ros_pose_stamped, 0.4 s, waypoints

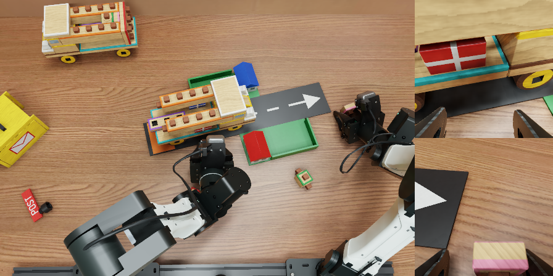R 421 -357 13, 81 30 -51, 34 -94 -2, 57. L 307 22 65, 90 1 -43, 1 -100 0, 54. Camera 31 40 899, 34 -1 -94, -2 -100 0
right_pose: {position: {x: 0.4210, y: -0.3573, z: 0.0135}, orientation: {x: -0.856, y: -0.147, z: -0.488, w: 0.092}}
right_gripper: {position: 0.0572}
left_pose: {position: {x: 0.3071, y: 0.0224, z: 0.0647}, orientation: {x: -0.845, y: -0.004, z: -0.535, w: 0.003}}
left_gripper: {position: 0.0539}

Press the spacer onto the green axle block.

right_pose: {position: {x: 0.4240, y: -0.3633, z: 0.0166}, orientation: {x: -0.856, y: -0.141, z: -0.491, w: 0.084}}
right_gripper: {position: 0.0558}
left_pose: {position: {x: 0.3071, y: 0.0225, z: 0.0647}, orientation: {x: -0.845, y: -0.003, z: -0.535, w: 0.004}}
left_gripper: {position: 0.0546}
